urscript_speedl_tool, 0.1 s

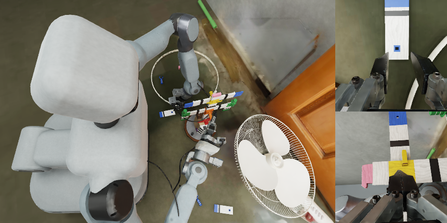R 229 842 338, 36 0 93, 0 100 0, 0. L 42 1224 523, -34 94 -7, -22 0 98, 29. Camera 1290, 0 93 38, 100 0 0

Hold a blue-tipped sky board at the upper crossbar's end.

speedl(in_tool([0.003, -0.005, 0.000, 0.08, -0.06, 0.02]), a=5) # right
rq_move(154) # right
speedl(in_tool([-0.007, -0.009, 0.019, 0.00, 0.00, 0.00]), a=5) # left
rq_move(108) # left
